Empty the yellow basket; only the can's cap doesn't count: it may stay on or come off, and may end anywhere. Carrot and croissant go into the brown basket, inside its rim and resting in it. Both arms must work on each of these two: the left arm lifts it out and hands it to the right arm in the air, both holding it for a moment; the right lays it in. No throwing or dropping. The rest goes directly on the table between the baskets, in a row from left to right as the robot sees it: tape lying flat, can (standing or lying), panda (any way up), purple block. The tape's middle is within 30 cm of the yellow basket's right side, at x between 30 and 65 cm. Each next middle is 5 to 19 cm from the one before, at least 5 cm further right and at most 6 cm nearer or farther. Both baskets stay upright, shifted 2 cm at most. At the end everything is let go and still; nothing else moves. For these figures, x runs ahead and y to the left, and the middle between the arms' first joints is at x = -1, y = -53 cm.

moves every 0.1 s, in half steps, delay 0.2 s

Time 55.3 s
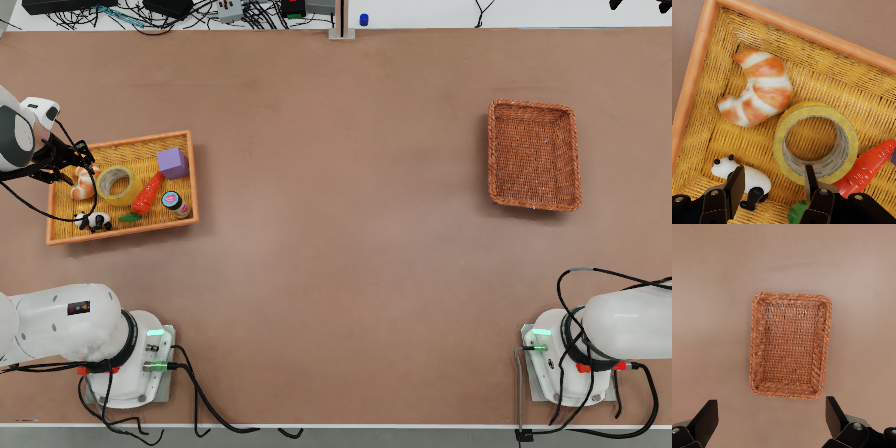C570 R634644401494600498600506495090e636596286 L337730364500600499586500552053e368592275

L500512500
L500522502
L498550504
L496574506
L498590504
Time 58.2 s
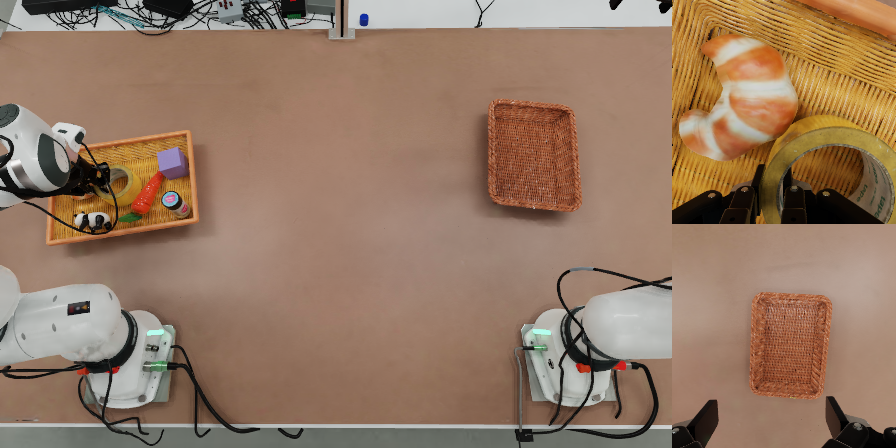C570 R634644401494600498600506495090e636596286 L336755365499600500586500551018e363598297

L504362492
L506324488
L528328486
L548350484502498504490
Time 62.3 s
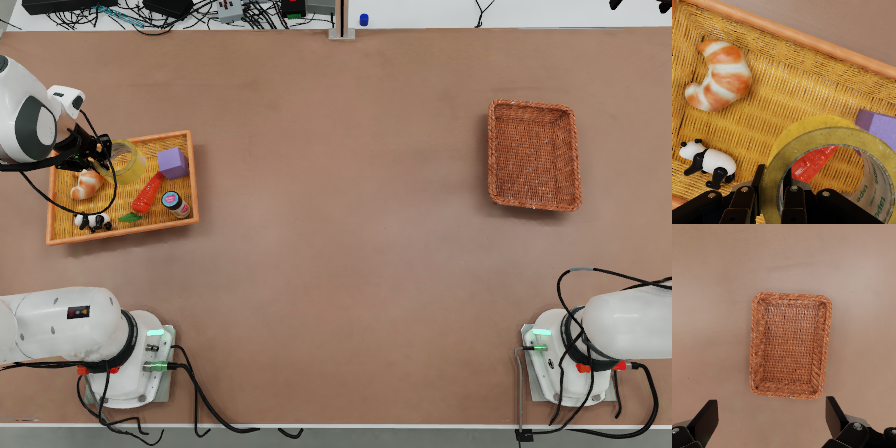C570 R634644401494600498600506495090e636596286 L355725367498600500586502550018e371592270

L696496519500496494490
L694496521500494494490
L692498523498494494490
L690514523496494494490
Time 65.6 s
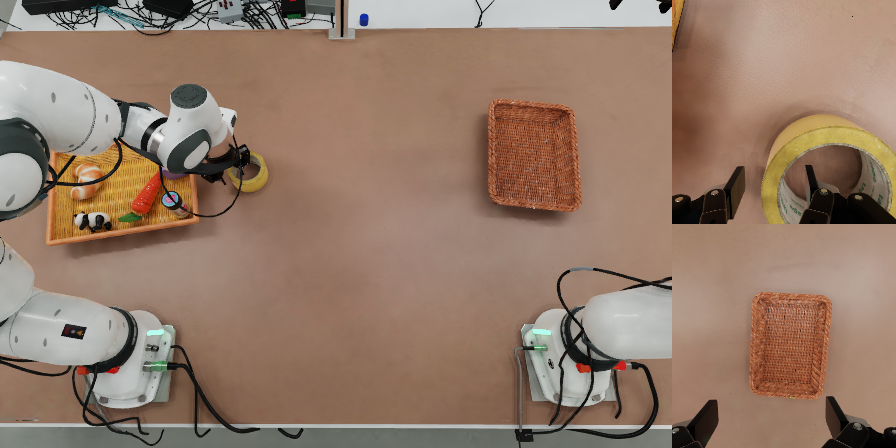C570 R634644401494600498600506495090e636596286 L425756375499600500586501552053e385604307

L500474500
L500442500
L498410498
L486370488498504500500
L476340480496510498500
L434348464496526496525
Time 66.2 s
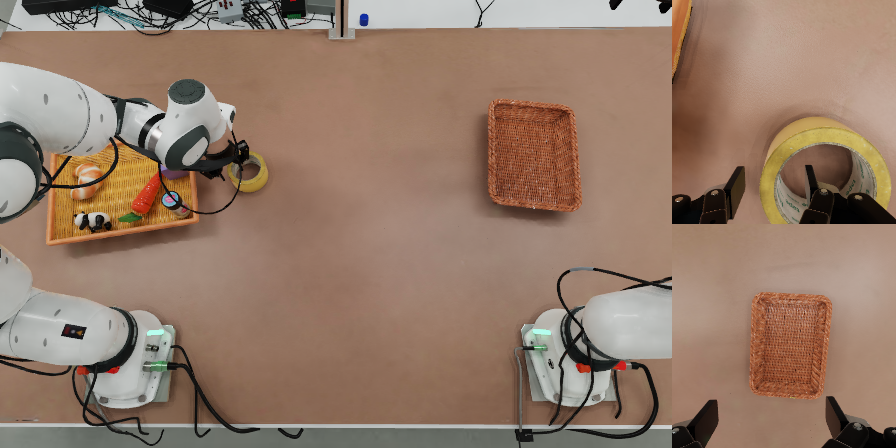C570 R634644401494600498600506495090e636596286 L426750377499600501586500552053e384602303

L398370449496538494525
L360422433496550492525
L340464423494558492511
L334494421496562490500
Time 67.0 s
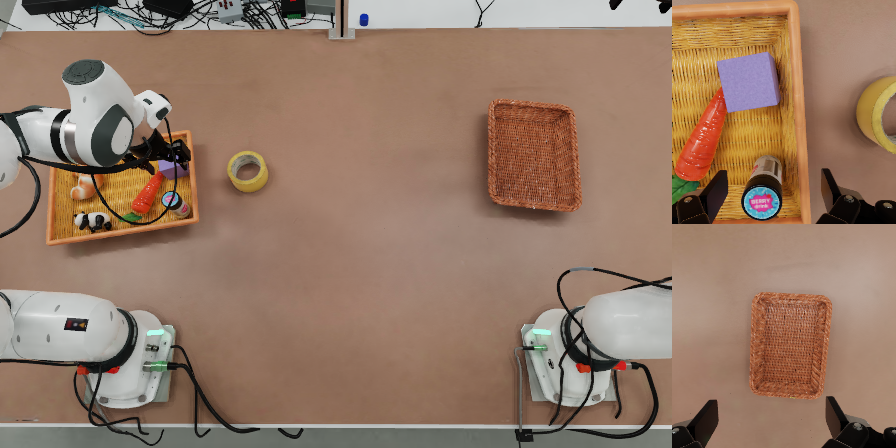C570 R634644401494600498600506495090e636596286 L390729365503600498600498509079e375592272

L392500455504550488500
L426496468504536490500
L452494478504526492500
L476490488504518496500
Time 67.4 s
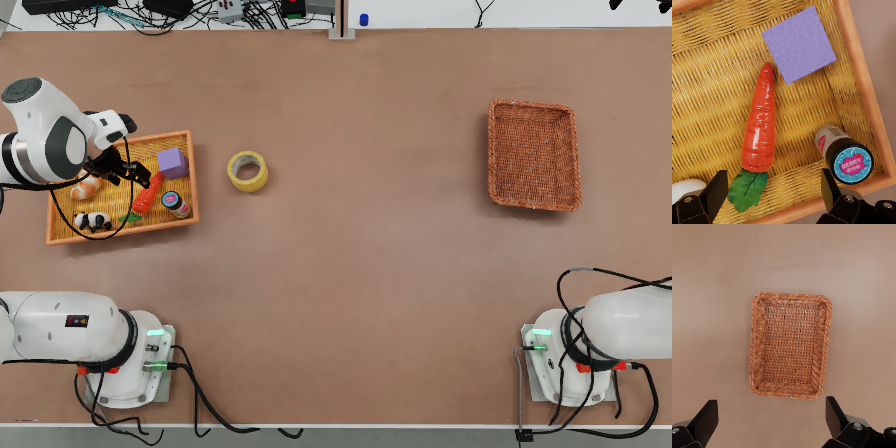C570 R634644401494600498600506495090e636596286 L369732357507600497598492482079e371592267

L492488494502512498500
L496488498502508498500
L498488498502506498500
L498488498
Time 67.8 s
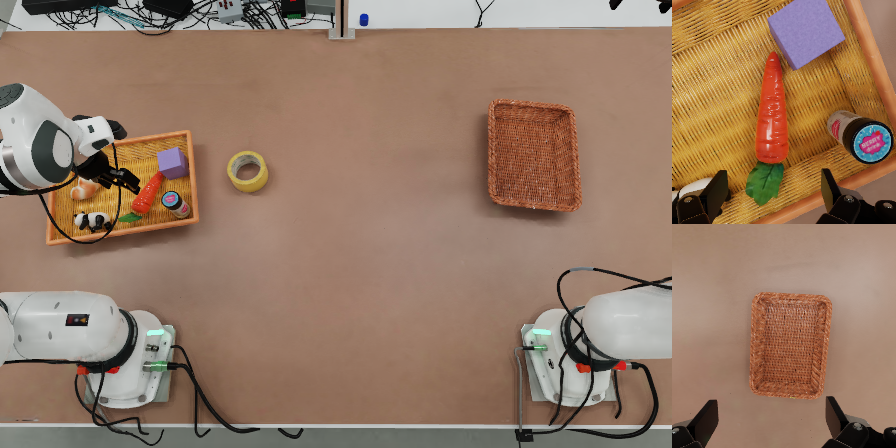C570 R634644401494600498600506495090e636596286 L365732355509600497596491474079e370592265

L498488498
L498488498
L498490496
L500494494
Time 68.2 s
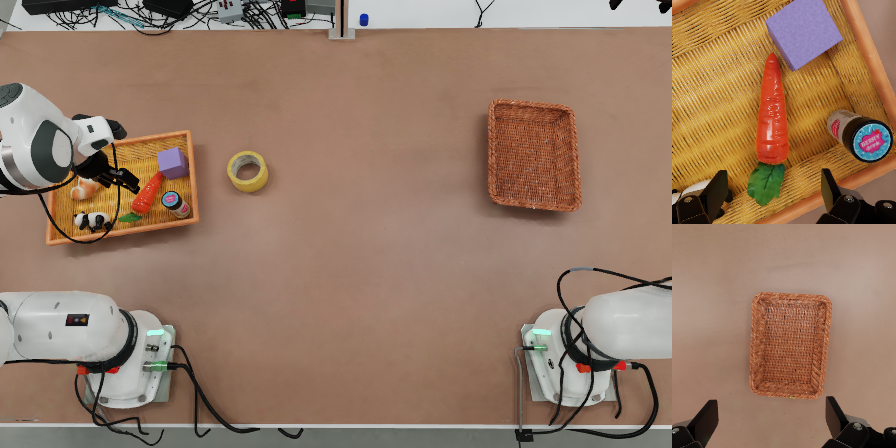C570 R634644401494600498600506495090e636596286 L365732355509600497596491472079e370592265

L502498494
L504500496
L504500500
L504502502
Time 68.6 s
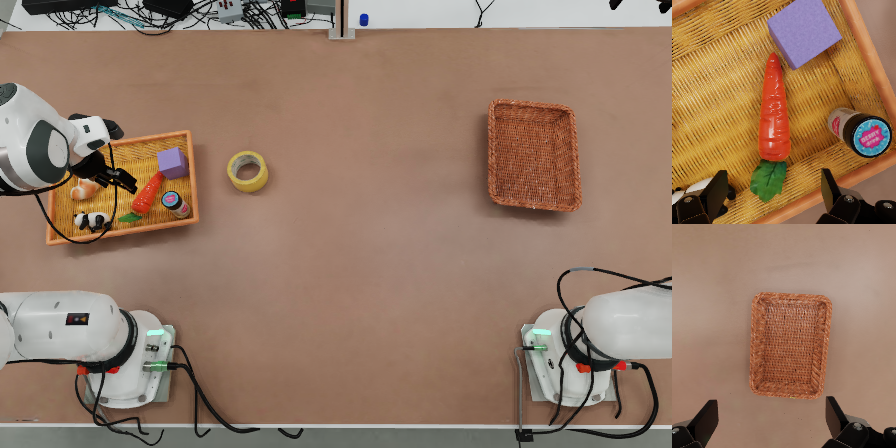C570 R634644401494600498600506495090e636596286 L364730355509600498595491472079e370592263

L504500502
hold
hold
hold
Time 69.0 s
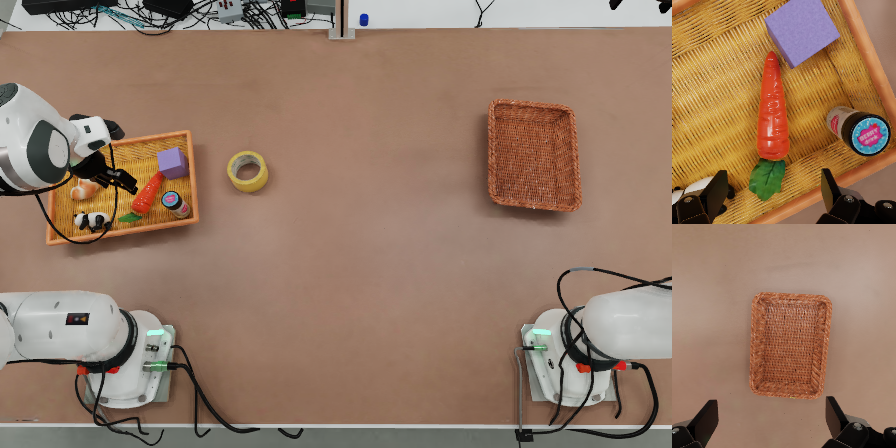C570 R634644401494600498600506495090e636596286 L364731354509600497595490471079e370592263

hold
hold
hold
hold
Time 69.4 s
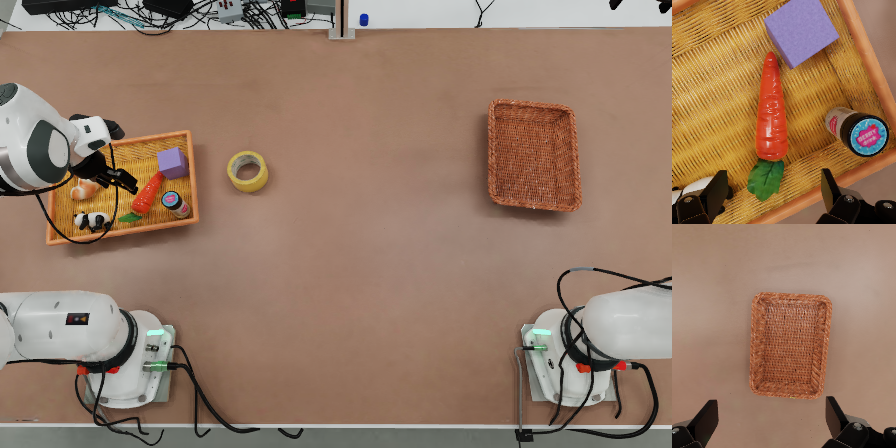C570 R634644401494600498600506495090e636596286 L365730355510599497595490472079e370592263

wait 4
L498514502
L498526502
L498560502
L498594502500502500500
L496616502
L496626500
L498612502
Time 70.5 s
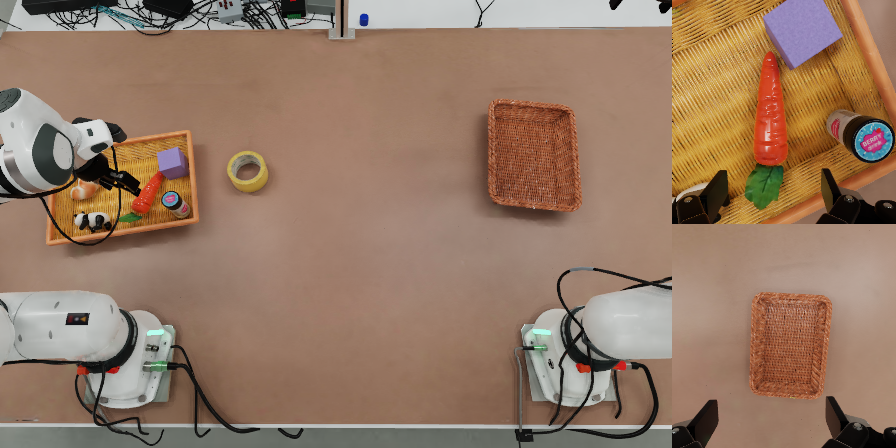C570 R634644401494600498600506495090e636596286 L365735355511599498595489472079e370592268

L498594502
L496576506
L496562510
L496548510
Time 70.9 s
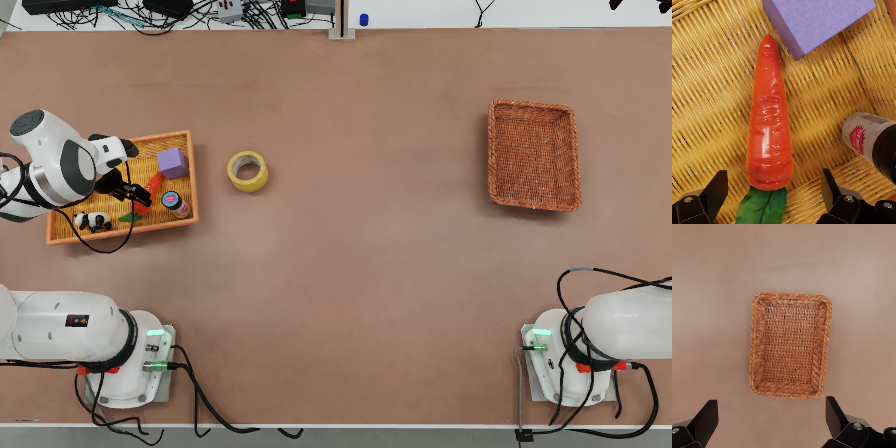C570 R634644401494600498600506495090e636596286 L365750353511599496595488472079e370594284

L496538510502504504500
L496528508502504506500
L496520508502502506500
L496516508
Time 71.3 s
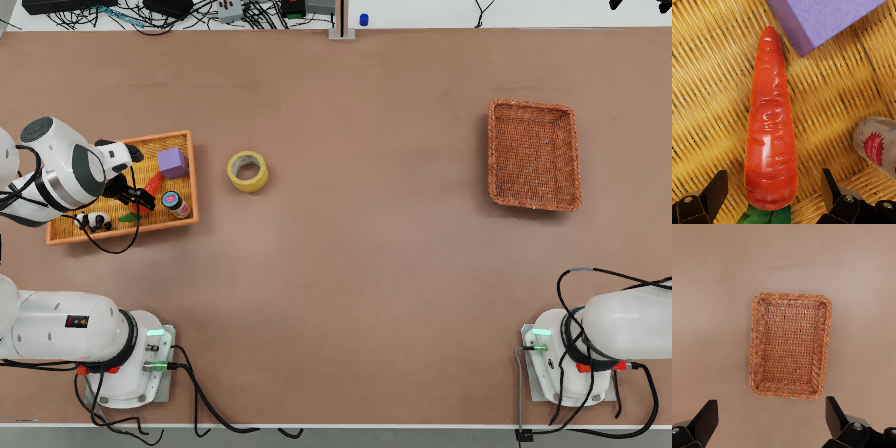C570 R634644401494600498600506495090e636596286 L365756354512599496595488472079e370595291

L496512506
L496512506
L496514506
L496514502
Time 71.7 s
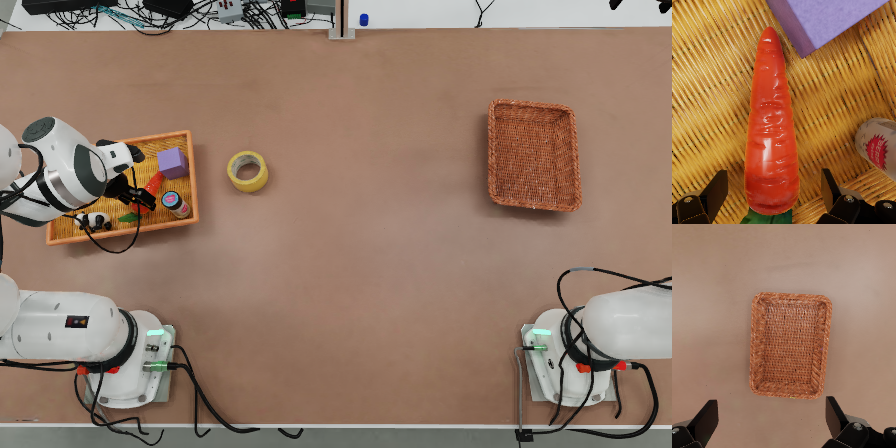C570 R634644401494600498600506495090e636596286 L365756354511599496595488471079e371596292

L496512500
L496506498
hold
L498496502
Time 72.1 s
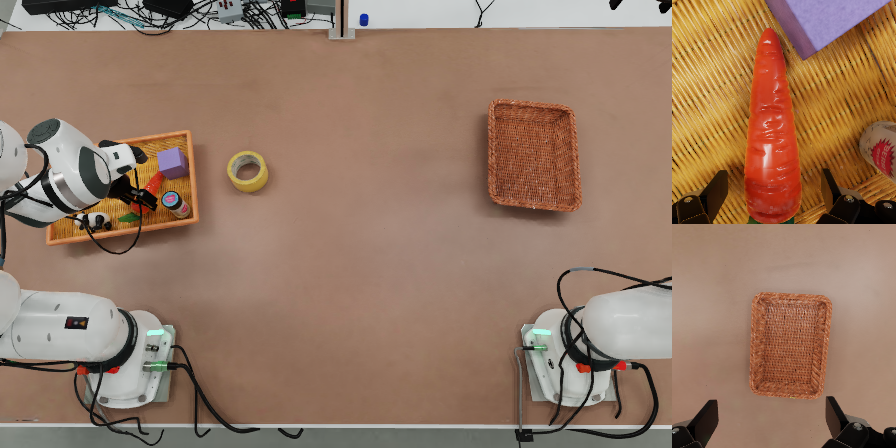C570 R634644401494600498600506495090e636596286 L365758355509600497595490471079e371596294

L500496502
L500496502
hold
hold
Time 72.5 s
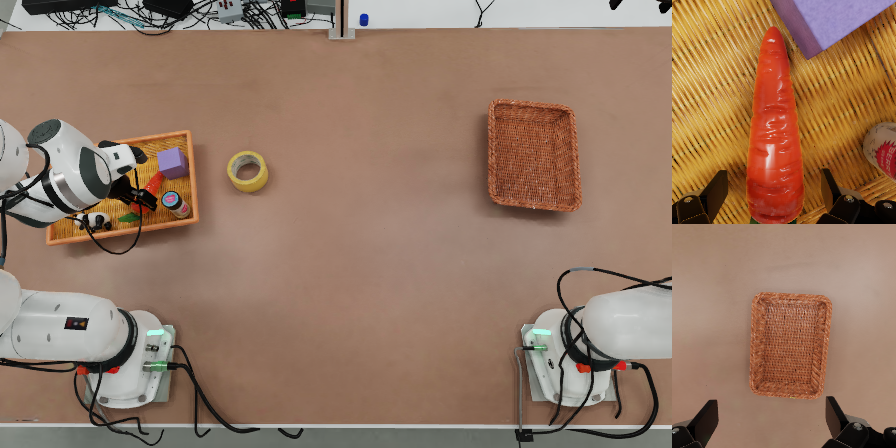C570 R634644401494600498600506495090e636596286 L364758355509600497595490471079e371597295

hold
hold
hold
hold
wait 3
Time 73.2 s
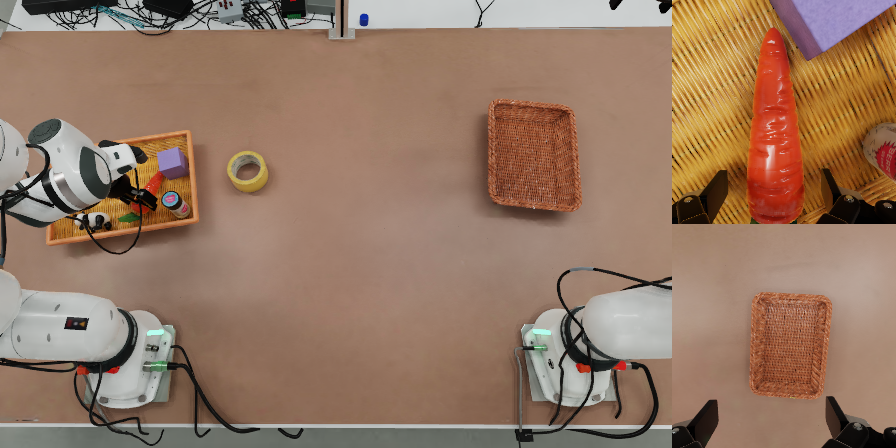C570 R634644401494600498600506495090e636596286 L364758355509600497595491471079e371597295

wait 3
L500498498500500498460
L500498498500500498460
L500498498500500498460
L500498498500500498460
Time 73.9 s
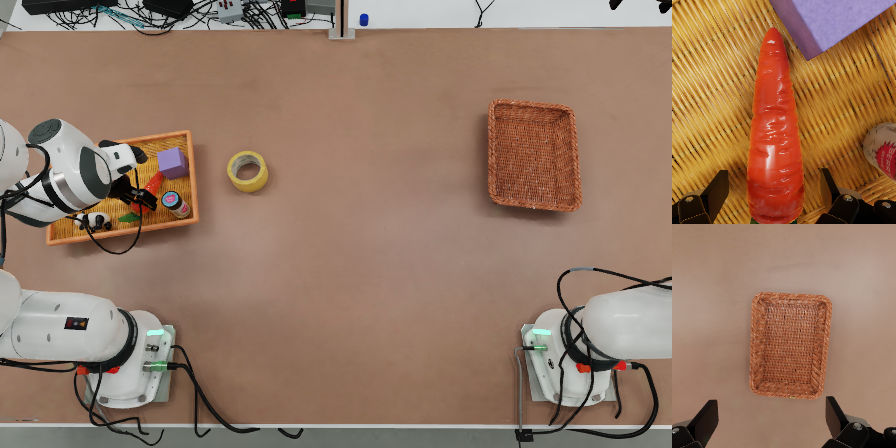C570 R634644401494600498600506495090e636596286 L364758355509600497595491471069e371597295

L500498498500500498460
L500498498500500498460
L500498498500500498460
L500498498500500498460
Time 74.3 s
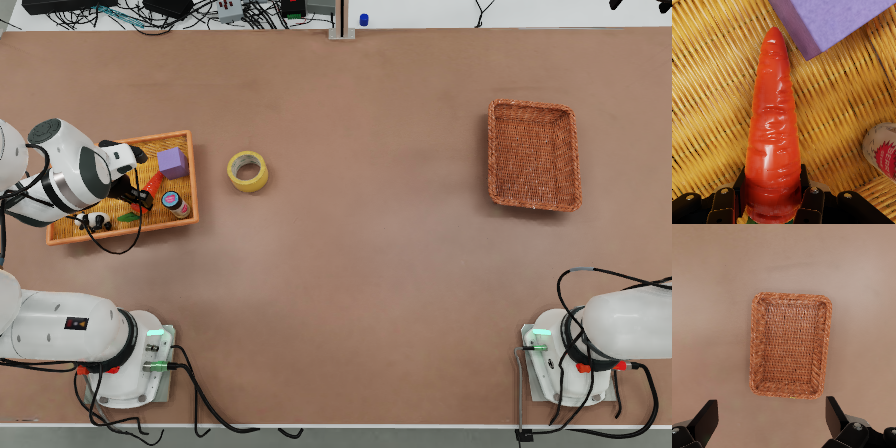C570 R634644401494600498600506495090e636596286 L365758355509600497595490471042e371597295

hold
hold
hold
hold
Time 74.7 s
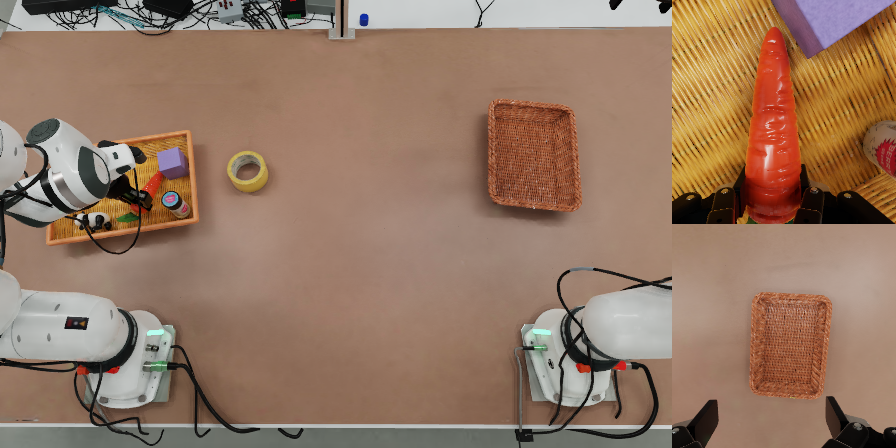C570 R634644401494600498600506495090e636596286 L364758355509599497595490471042e371597294

L502488500
L502476500
L502442500
L498410500
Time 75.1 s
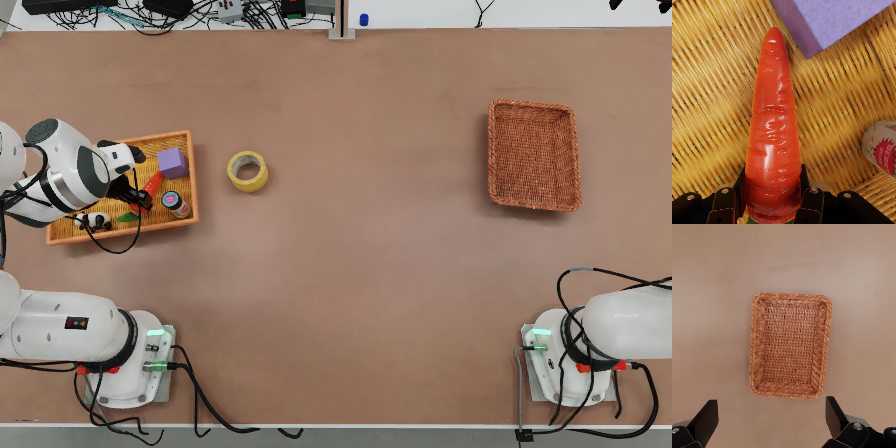C570 R634644401494600498600506495090e636596286 L364757355510599497595489471042e371596293

L504370500
L508340500
R488504498500500502491 L550348508504496498490
R478508498502500506491 L588366516504494494490
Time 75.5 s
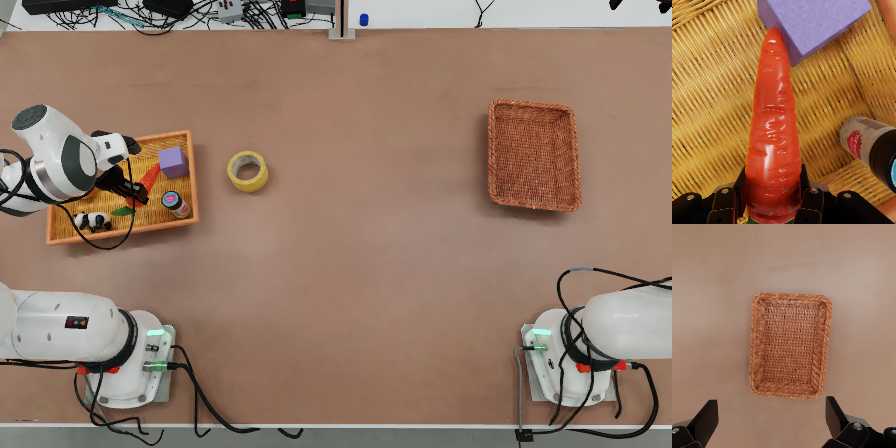C570 R634644401494600498600506495090e636596286 L366746355512599495595487470042e370593281

R444520494502502514491 L628406523504494490490
R414534490504504524500 L658438531500494486490
R376548483506506534500 L674460537498492484490
R350558473508508540500 L676468541496492482490
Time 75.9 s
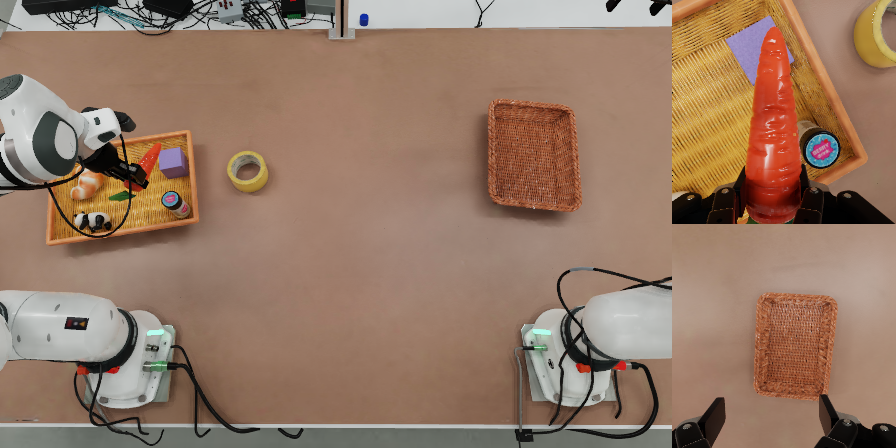C570 R631645402491600498599509495081e636596286 L379725357518598498594483471042e370592260

R336560463510510544500 L676470545496490482490
R330562455510510544500 L674472549494490482490
R332562451508512546500 L674476551494490482490
R334562449508512546500 L676478553492490482490
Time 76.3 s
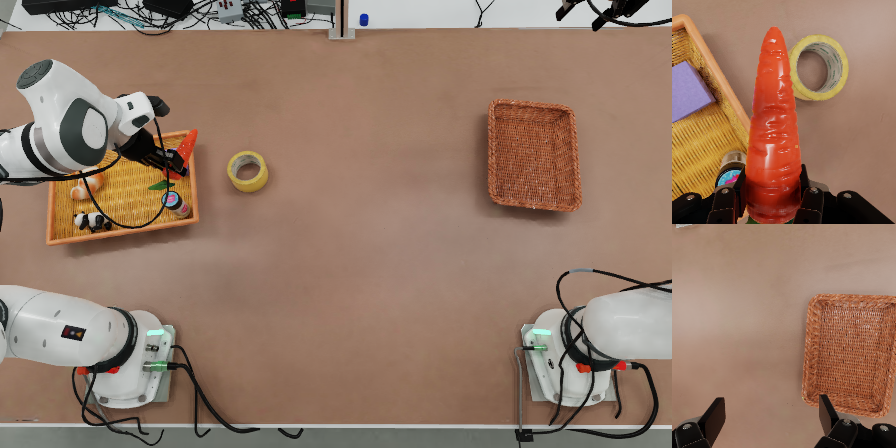C570 R609654403471596502595529495081e635595283 L406717360529596500592472472042e371592259

R336562451506512546500 L678482555492490482490
R338562455506510546500 L680482557492490482490
R340560457508508546500 L682484557494490482490
R342560459510506546500 L682486561494490484490
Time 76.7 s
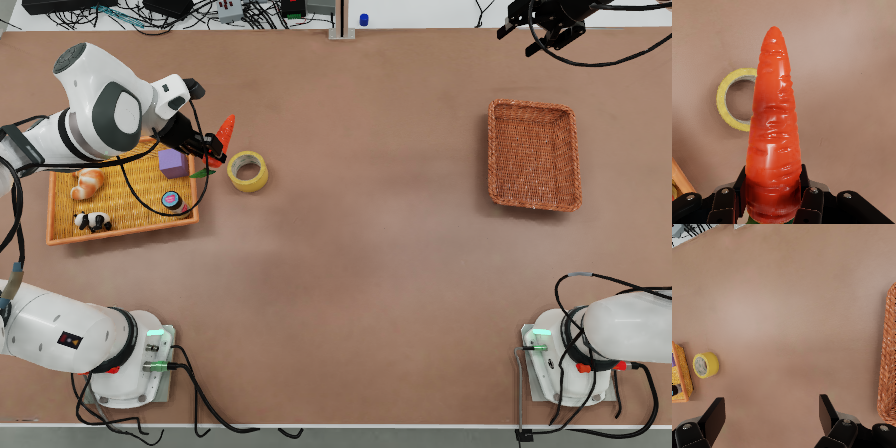C570 R581663399449585507585552491081e634594277 L432709365540592500589461475042e373592265

R346560461510506544500 L684488561496488484490
R346560465510506544500 L686490563496488482490
R344564471508504544500 L686490563494488482490
R342568479508504544500 L686492563494488482490
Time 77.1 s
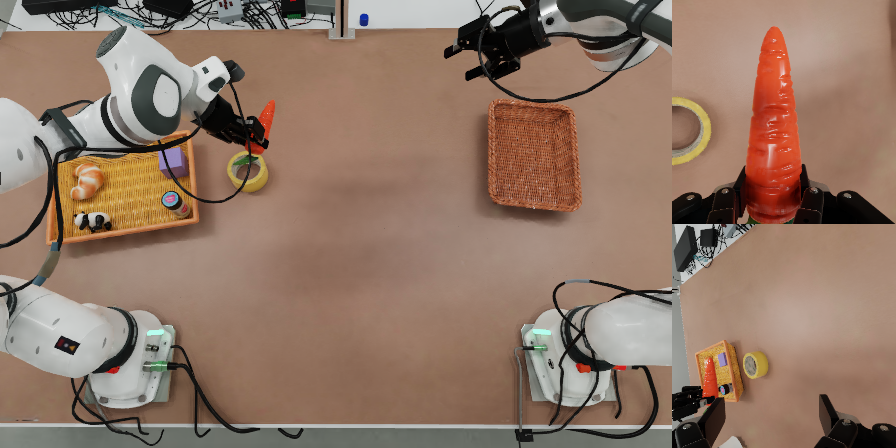C570 R555672395429569512569572491081e631595276 L458702369550587499584451477042e378592274

R342572485506504542500 L668498561494488484490
R342574489506504542500 L652502557494488486490
R358566493506502536500 L614512549494490490490
R372554501506502532500 L586518544496490494490
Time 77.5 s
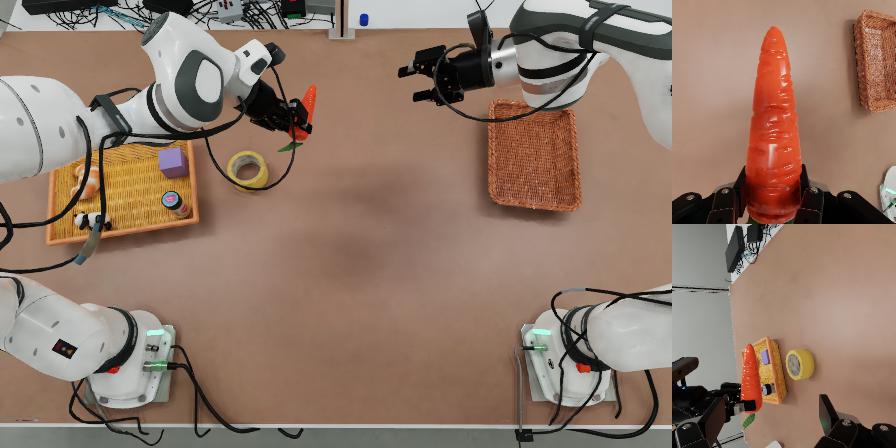C570 R530681389414549516548587492081e627596282 L483695374559581499579442479042e385594283

R404534511506502524500 L554524536496490498490
R428518514506502518500 L534528528496490500490
R456504514504502512500 L524530522496490502490
R474494512504502508500 L520530520496490502490
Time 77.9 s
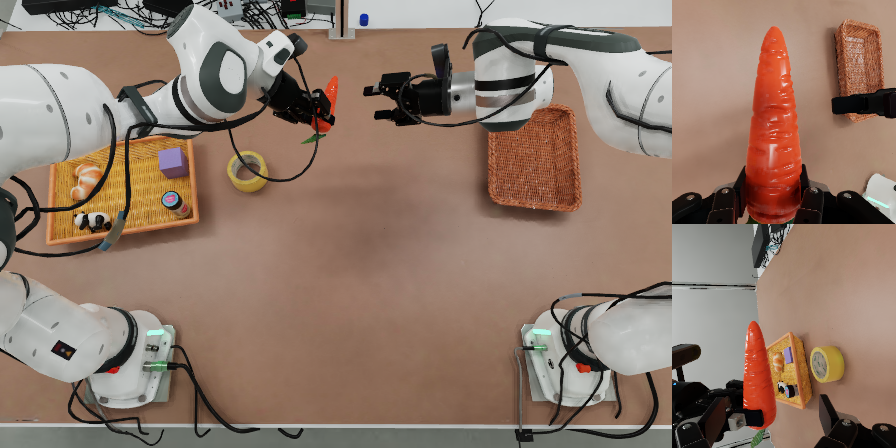C570 R513690387408535517535594492081e621600292 L493694377562578499576439480042e389596289

R484488508504502506500 L518530518496490502490
R488488504504500504500 L518530518498492502490
R488490502504500504500 L518528516498494502490
R490492502 L514522512
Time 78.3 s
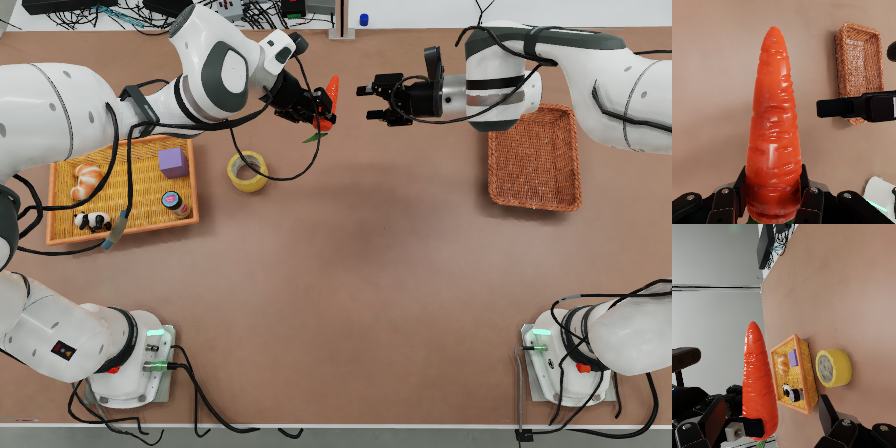C570 R510691388407533518532594492081e619601295 L494694378562578500577439481042e390597290

R490494500 L508514508
R492496500 L502504506
R496500500 L496496502
L494492498
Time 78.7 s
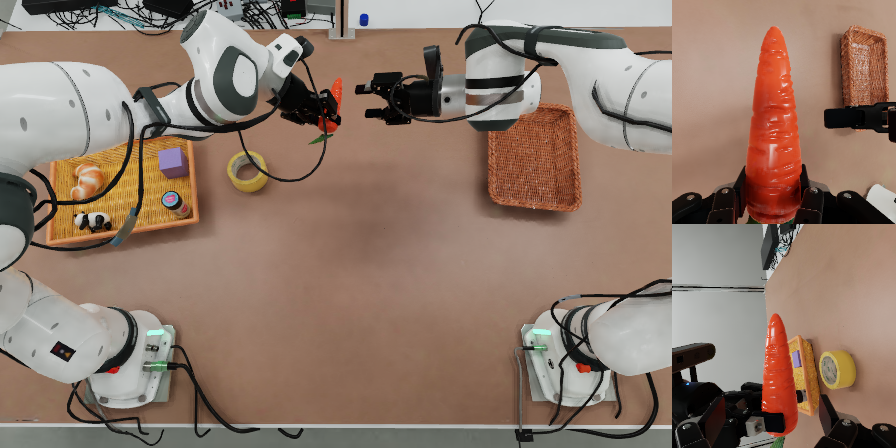C570 R509690389407531518531595493081e619601295 L497698380562578500577439484042e392598293

L492494496
L492496496
L492496496
L492496496
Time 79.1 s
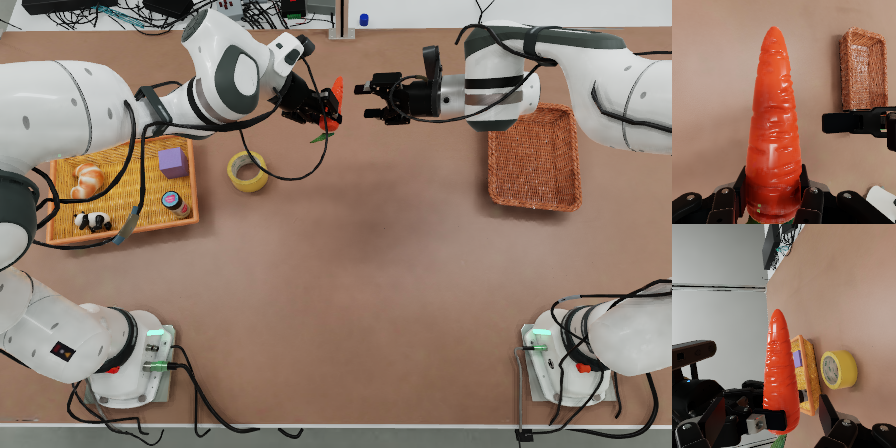C570 R509690388407531518530595494081e619601295 L497698380562578500577439484042e392599293

L492496496
L492498494
L492500494
L492502492
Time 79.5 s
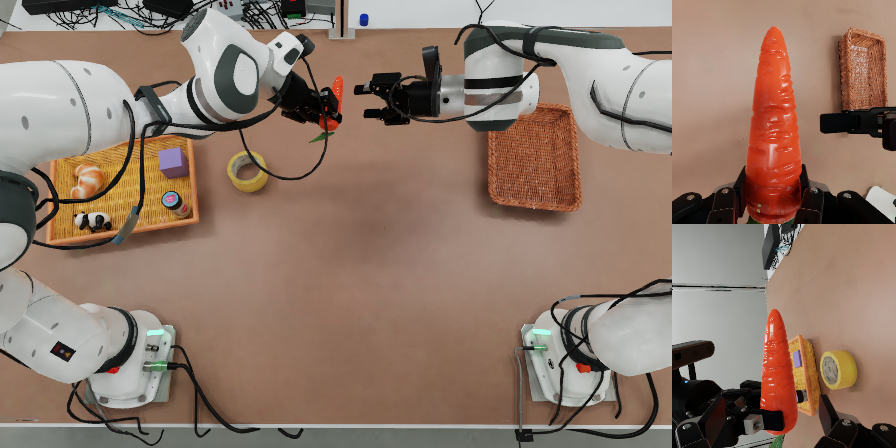C570 R509690389407531518530595494081e619601295 L497697381562578501577439484042e392599293

L492504492
L494504494
L496502496
hold
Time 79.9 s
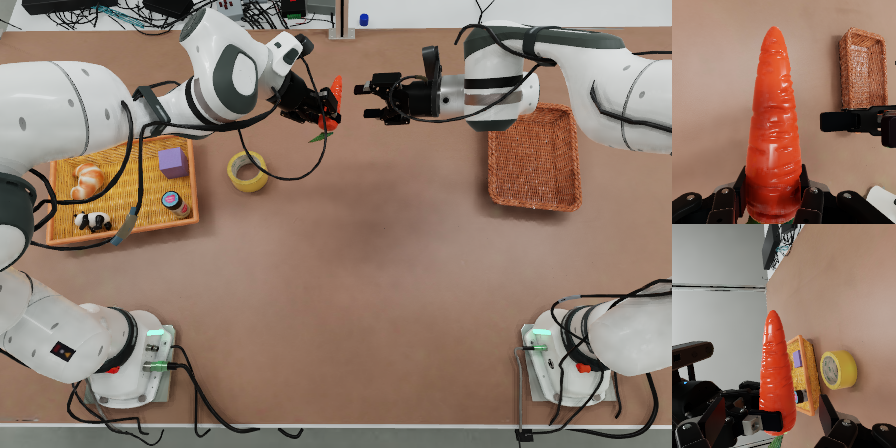C570 R509690389407531518530595494081e619601295 L496697380562578501577439483042e392598293

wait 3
R492502502
R482504504
R456514508
R434524512
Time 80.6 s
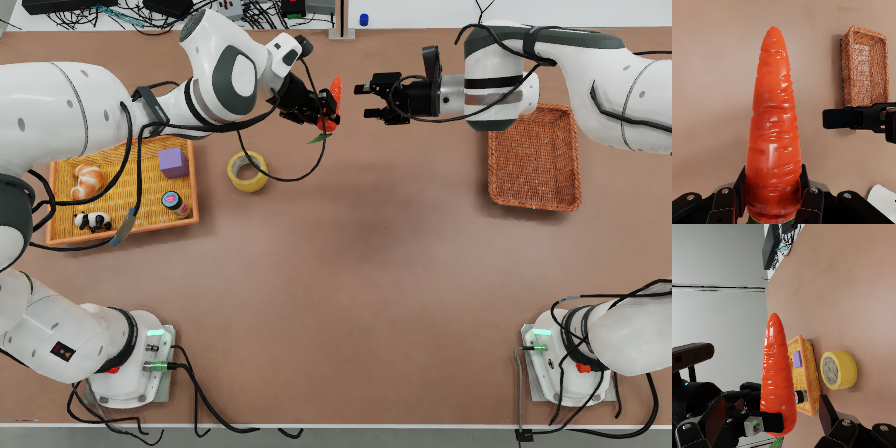C570 R509690389407531518530595494081e619602296 L496697380562579500578439483042e391598292

R422530512
R422534514
R432530516
R442526516
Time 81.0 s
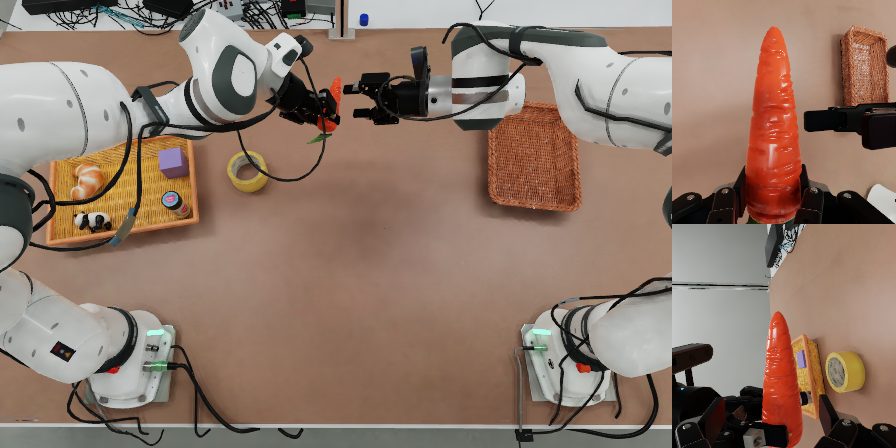C570 R501691390406530517529596494081e616604299 L496697380562579500578439483042e391598292

R456518514
R466514512
R478508508
R486504506
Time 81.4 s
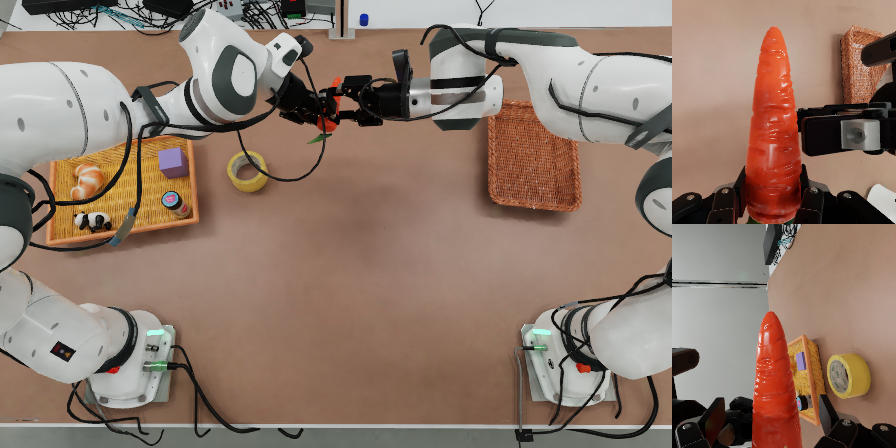C570 R494695391406530517529595494081e612608304 L496697380562579500578439483042e391598292

R492502502
R494502500
R496502500
R496502500
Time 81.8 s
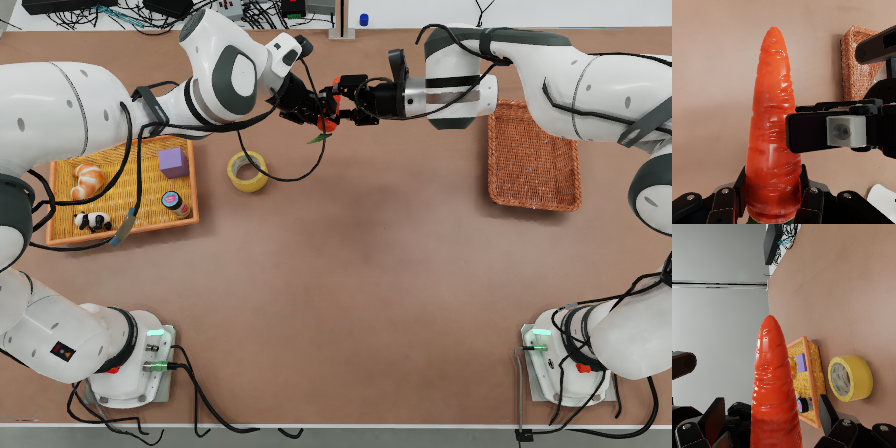C570 R492695392406530517529596494081e611609306 L496697380562579500578439483042e391598292

R494502498
R496500498
hold
hold
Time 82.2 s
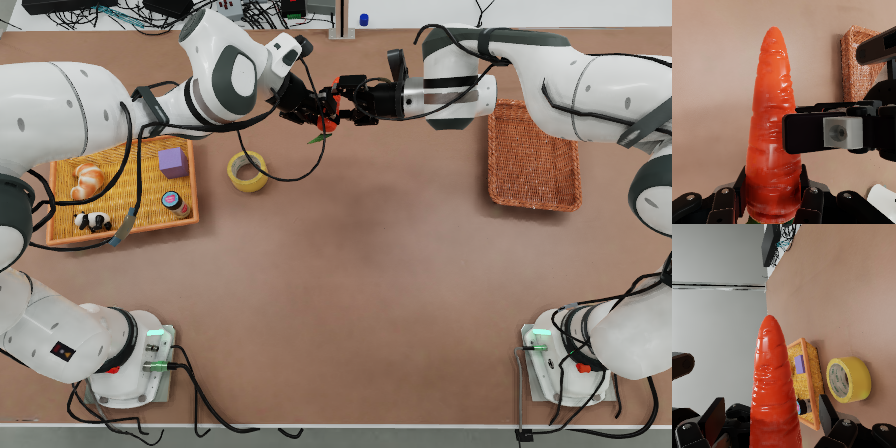C570 R491696392407531518530595494081e610609305 L496697380562579500578439483042e391598292

hold
hold
R502500502500500500460
R502500502500500500460
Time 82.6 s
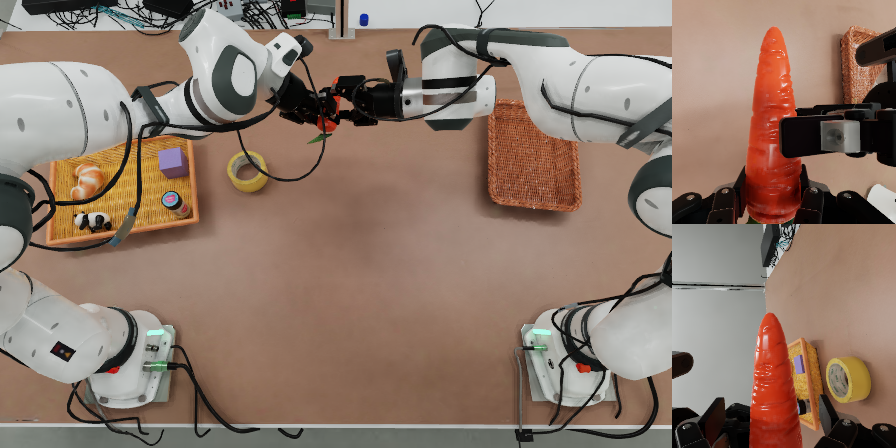C570 R491696392407531518531595494081e610609305 L496697380562579500578439483042e391598292

R502500502500500500460
R502500502500500500460
R502500502500500500460
R500498500500500502461 L502504498
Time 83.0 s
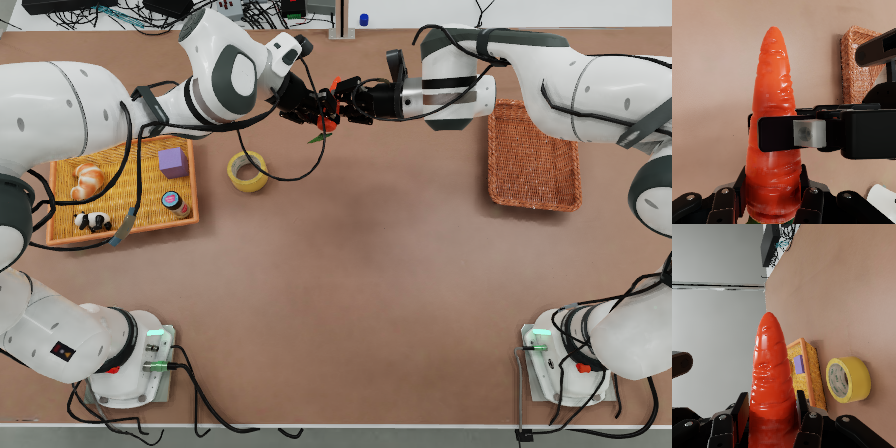C570 R491696392407531518531595494042e610609305 L496697380562579500578439483042e391598292

R500498500500500502464 L502504498
R500498500500500502465 L502504498
R500498500500500502465 L502504498
L502504498
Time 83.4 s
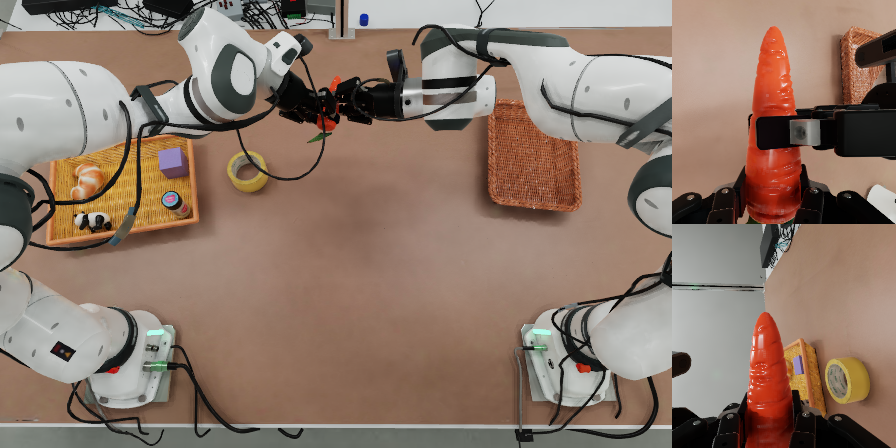C570 R491696392407531518531595494036e610609305 L496697380562579500578439483042e391598292

L502504498
L502504498
L502504498
L502502498
L502502498
L502502498
L502502498
L502502498
L502502498
L502502498
L502502498
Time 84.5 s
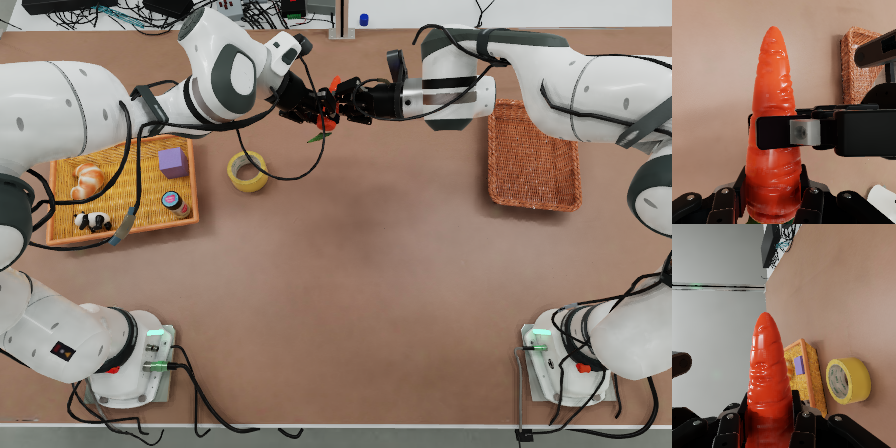C570 R491696392407531518530595494036e610609306 L496697380562579500578439483042e391598292

L502502498
L502502498
L502502498
L502502498
L502502498
L502502498
L502502498
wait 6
L502502498500500500528
L502502498500500500528
L502502498500500500528
L500500502500498500521
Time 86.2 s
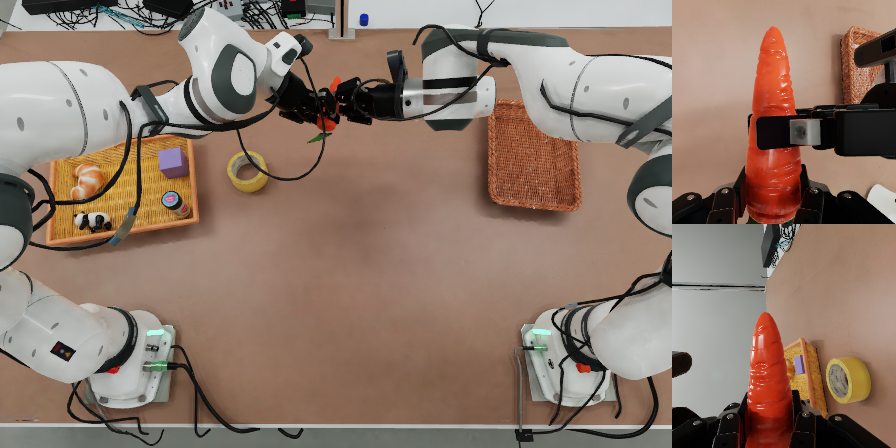C570 R491696392407531518530595494036e610609306 L496697380562579500578439483045e391598292

R502504496 L494494512502496498508
R502506492 L490490518
R502506492 L490488518
R502506492 L490488514
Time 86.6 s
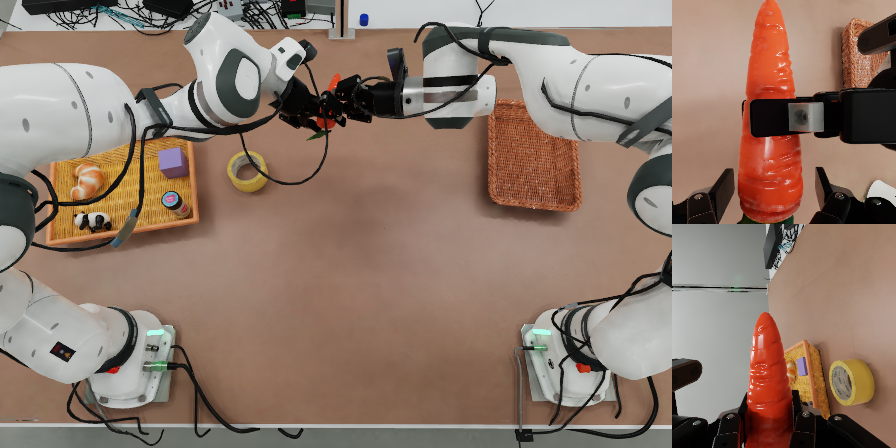C570 R491695393406530519529595494036e610609306 L497699378561579499578439483070e392598293

R502506494 L494490508
R502506494 L498490504
R504506494 L500492500
R504506496 L500494498
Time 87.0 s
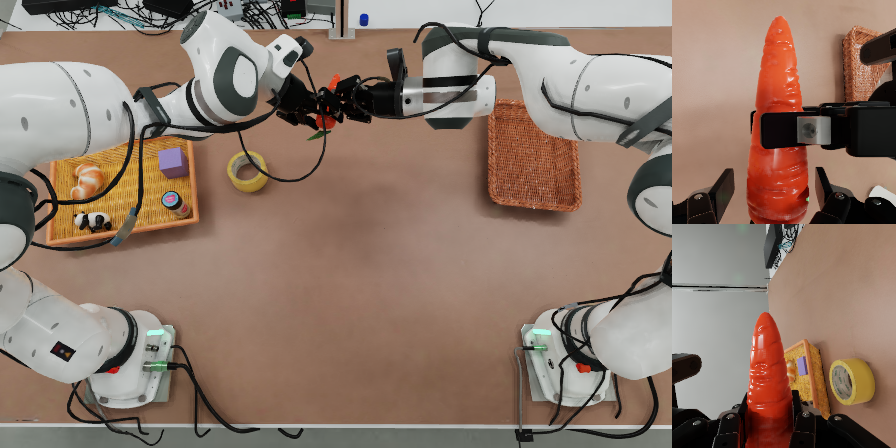C570 R491695393406530519529595494036e610609306 L496698380562579500578439485070e392598293

R502504496 L492486496
L484480496
R514502500502498494490 L458454496
R524504500504498490490 L436432492
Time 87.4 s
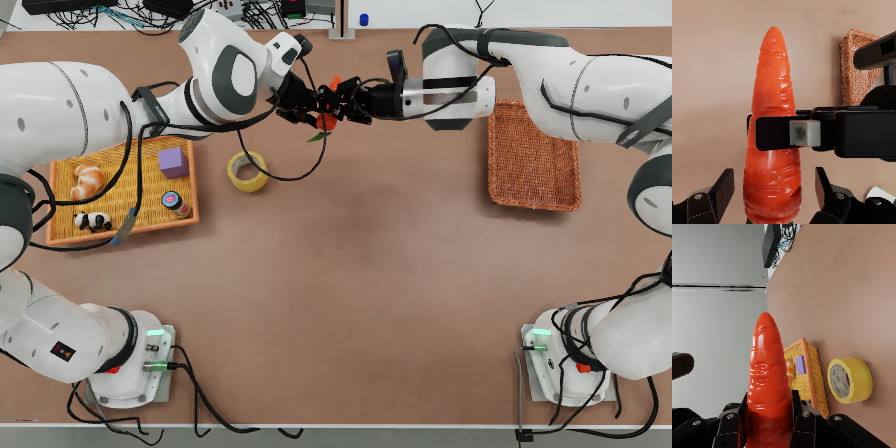C570 R491696392406530518529595493036e610609306 L496697380562578501577439485070e391598292

R558510498506496482490 L390432487496502508517
R590516498508494474490 L352440481494500514517
R632522495510492464490 L320486475492498522516
R660524493510490456490 L304526473488492528500
